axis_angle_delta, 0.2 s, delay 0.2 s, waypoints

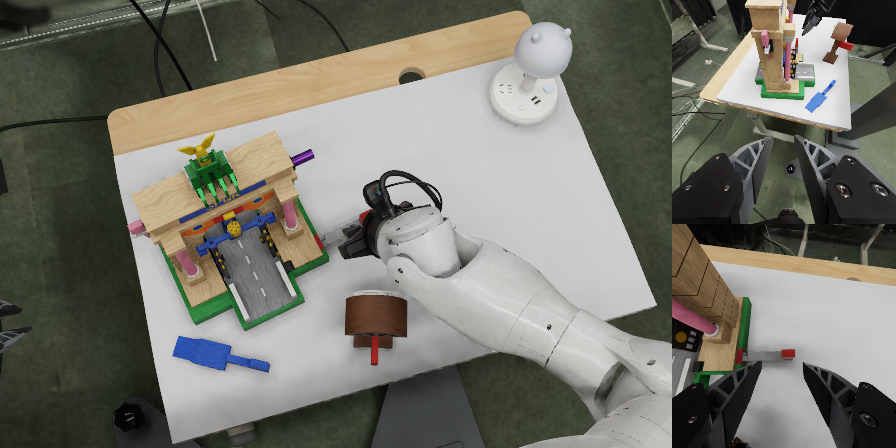R 430 -189 113, 50 10 -86, 19 -98 -1, 50. L 390 328 222, 15 -60 -78, -97 -24 0, 26. Camera 83 -37 1230, 31 -8 -95, -26 -96 0

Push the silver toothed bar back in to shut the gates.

right position: 0.7 -0.4 -1.1; rotation: 0.03 -0.99 0.12 0.7; gripper: 5.0
left position: 0.0 0.1 0.0; rotation: -0.94 -0.25 -0.22 0.1; gripper: 2.8
